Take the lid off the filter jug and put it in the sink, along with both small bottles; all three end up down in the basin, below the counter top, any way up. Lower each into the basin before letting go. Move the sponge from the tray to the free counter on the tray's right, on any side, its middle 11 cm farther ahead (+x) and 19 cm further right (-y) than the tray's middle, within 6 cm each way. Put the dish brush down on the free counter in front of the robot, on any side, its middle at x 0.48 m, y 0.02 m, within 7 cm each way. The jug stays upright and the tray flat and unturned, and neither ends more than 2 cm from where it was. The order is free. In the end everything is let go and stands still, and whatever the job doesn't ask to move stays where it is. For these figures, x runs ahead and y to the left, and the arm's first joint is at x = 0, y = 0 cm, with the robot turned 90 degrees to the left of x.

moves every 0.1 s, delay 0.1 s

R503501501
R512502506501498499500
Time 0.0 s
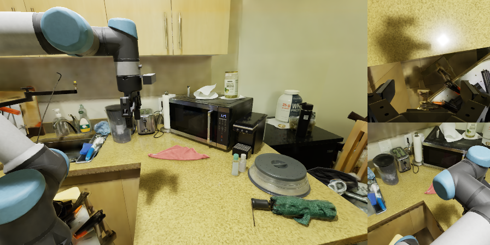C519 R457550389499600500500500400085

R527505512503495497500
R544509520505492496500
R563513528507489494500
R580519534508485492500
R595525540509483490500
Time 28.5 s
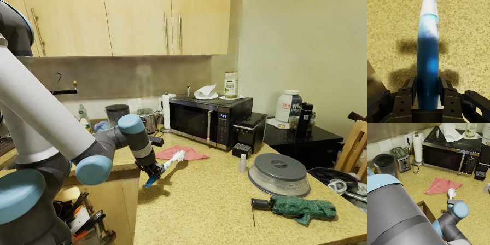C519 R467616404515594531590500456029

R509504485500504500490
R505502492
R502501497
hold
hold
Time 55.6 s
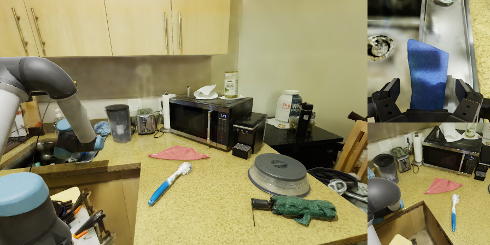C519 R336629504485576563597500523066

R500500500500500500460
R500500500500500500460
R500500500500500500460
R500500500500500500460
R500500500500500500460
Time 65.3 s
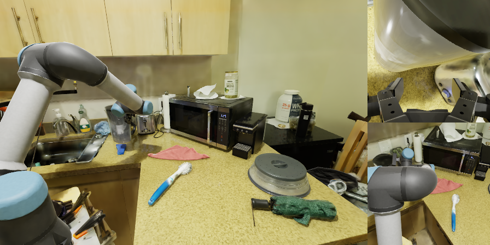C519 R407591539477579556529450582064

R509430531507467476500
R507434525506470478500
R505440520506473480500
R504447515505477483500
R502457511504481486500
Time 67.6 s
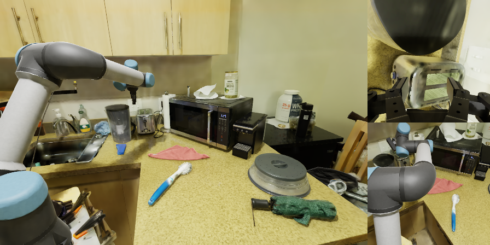C519 R410562551479582553470443576043

R493517505500501500465
R492520505500501500476
R492521506499500500476
R493519505499500500487
R493520504
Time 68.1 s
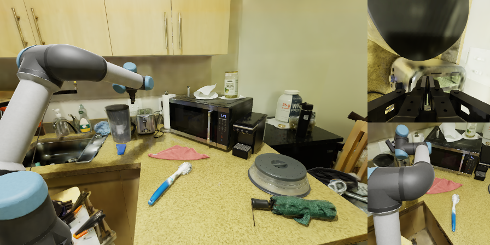C519 R407566553480582554470442576002

R494520503
R494519502
R494519500
R494514499
R494508498
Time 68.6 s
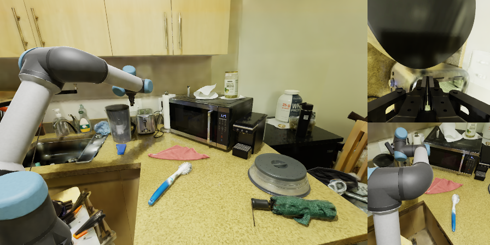C519 R405570554479582554470443576001

R494503497
R494498497
R494495496
R494492496
R493491496
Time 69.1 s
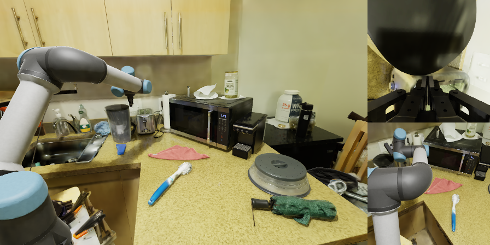C519 R403571553479582554470443576001

R493491496
R493491496
R493490496
R494493497
R494495497
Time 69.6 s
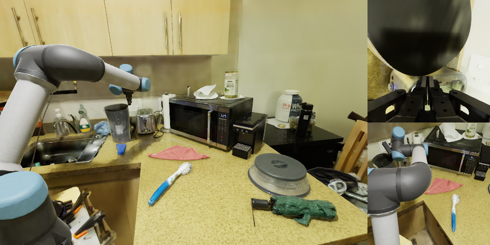C519 R401568552479582553470443576001

R495497497
R496498497
R496499497
R496500497
R497501498
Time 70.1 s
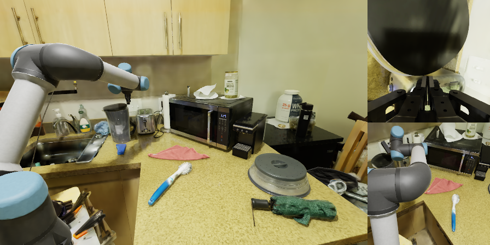C519 R400566552479582553470443576001

R498501498
R499501499
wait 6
R500504500
R500509500
R496510498
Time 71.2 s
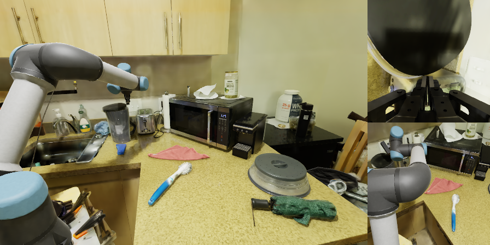C519 R399567551480582553470443577001

R492510495
R488508493
R485506491
R483503490
R482501489
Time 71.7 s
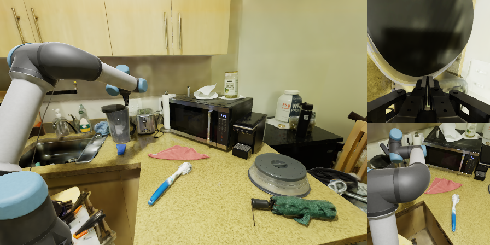C519 R397569550480582553470443577001

R486501491
R486501491
R487501492
R488501493
R489497493
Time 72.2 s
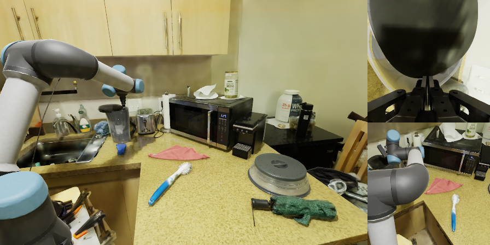C519 R392569547480582553470443577001

R491493493
R497481495
R502470497
R504473498
R504478500
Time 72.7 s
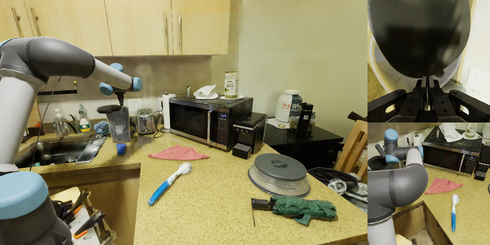C519 R390566545480582553470443577001

R503486500
R503492501
R502495501
R502497501
R502498501
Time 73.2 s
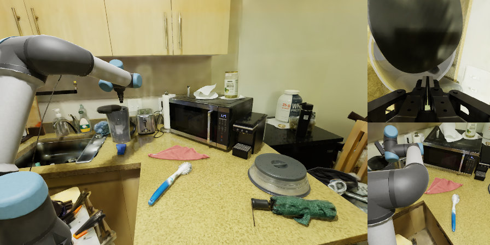C519 R391562545480582553470443577001

R502499500
R501499500
hold
hold
R505490490506496504540
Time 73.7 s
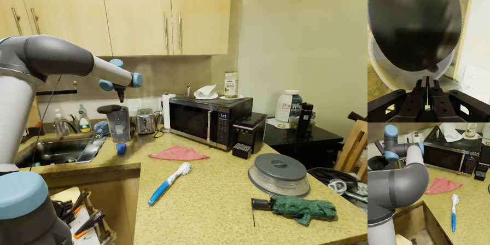C519 R391561545479582553470443577001

R510480481511492508540
R514469468517489511540
R517461459521486513540
R516456450524485513540
R515453443526484513540
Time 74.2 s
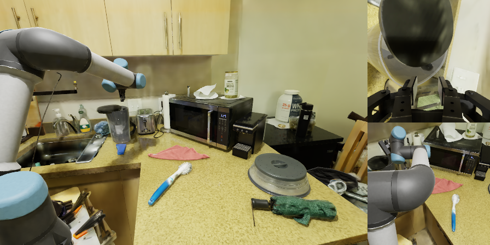C519 R394554539469573561469432566035

R510464454521488509535
R506475467515492506535
R503487480509495503526
R501495490504498502512
R500499495
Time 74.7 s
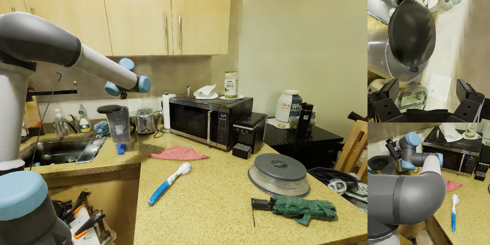C519 R397544527456557569469418548075

R500501497
R500502499
hold
hold
hold
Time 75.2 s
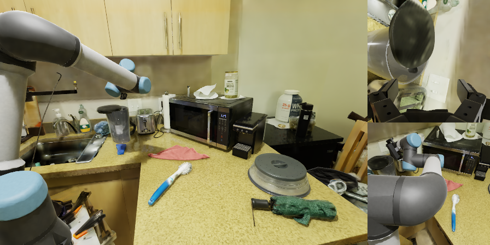C519 R397543526455556570470417547077

hold
R499502501
R498504501500501499500
R495509502501502499500
R492514502503503499500
R489519502504504499500
R485524502506505499500
R482528500507506499500
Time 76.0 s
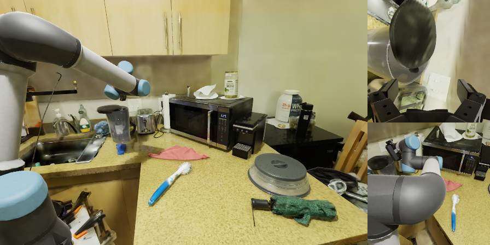C519 R396546527457555572470416546077

R478531498508508500500
R475532495509509500500
R472532491511509501500
R470530487512510502500
R468528482513510504500
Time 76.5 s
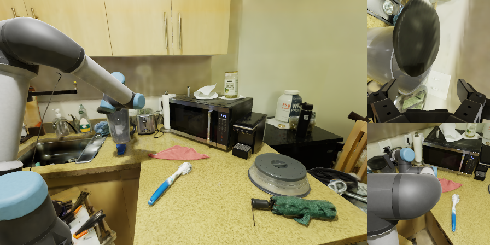C519 R390555526464548580473413541077

R466525477514510505500
R466522471515510506500
R466518466515509507500
R466514462516509508500
R467510459515508509500
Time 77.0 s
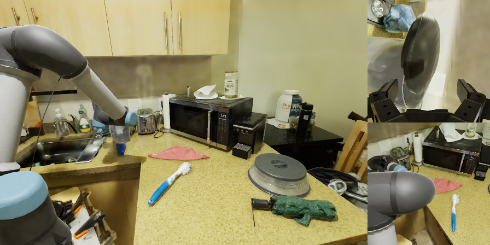C519 R380562520471534589481406530077

R469507457515507509500
R471504456514506509500
R474501456514505509500
R478500459512504509500
R481499463511504508500
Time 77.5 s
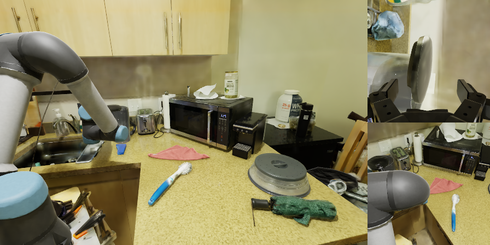C519 R371564508475517595491402516077

R485499469508503507500
R489499477506502505500
R492499485504501503500
R495500491
R497500495
